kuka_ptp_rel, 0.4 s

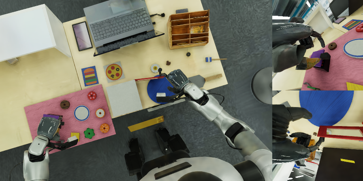R joints -22 -15 32 -82 56 11 12, 404 -144 71, 19 30 -94, 94 22 26, 68, tips 23 95 132, 19 169 137, 2 107 74, -20 110 78, -39 109 74. L joints -35 58 -47 -71 -48 1 -26, 382 454 96, 8 15 -98, -90 44 -1, 45, tips 55 -106 118, 61 -157 129, 28 -105 68, 7 -114 72, -12 -119 68. Camera 348 44 1263, 6 -2 -100, -34 -94 0

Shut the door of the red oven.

R: PTP_REL {A1 8.07, A2 -0.01, A3 2.64, A4 -8.88, A5 3.09, A6 -0.63, A7 5.48}
R: GRIP(73.1)
L: GRIP(42.1)
